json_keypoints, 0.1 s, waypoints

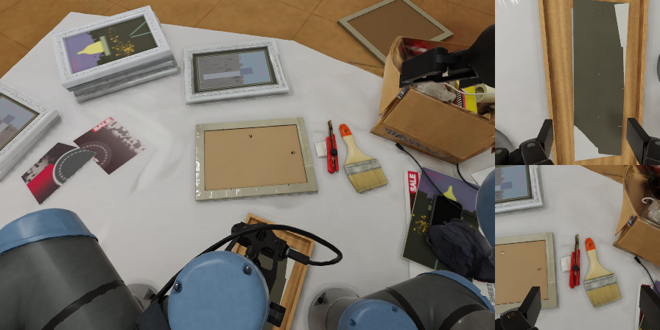R 374 -309 409, 48 0 -88, 1 -100 0, 88. L 61 -18 192, -2 -4 -100, -39 -92 5, 68. Camera 81 -27 719, 42 1 -91, 2 -100 0
{"right": {"points": [316.2, -309.4, 514.4, 373.9, -255.2, 409.4, 374.6, -362.7, 409.3]}, "left": {"points": [63.8, -13.1, 311.9, 44.4, -58.8, 194.1, 78.6, 22.3, 190.0]}}

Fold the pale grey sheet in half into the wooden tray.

{"left": {"points": [63.3, -22.1, 359.5, 41.9, -73.1, 240.2, 83.8, 25.9, 238.8]}}
